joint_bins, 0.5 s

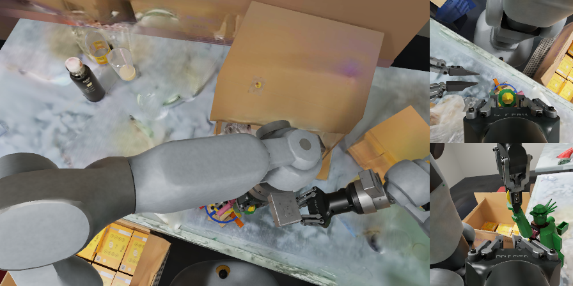R joints 8 1 -52 124 65 -20 -63, 255 -116 343, -12 87 -48, 98 1 -22, 18. L joints -73 -85 88 -102 -53 -3 75, 275 -48 368, -10 9 -99, -20 97 11, 32. Camera 151 36 1158, 34 -1 -94, -4 -100 0

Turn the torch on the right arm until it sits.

128 128 128 128 128 128 128 46 129 127 127 128 132 121 131 0
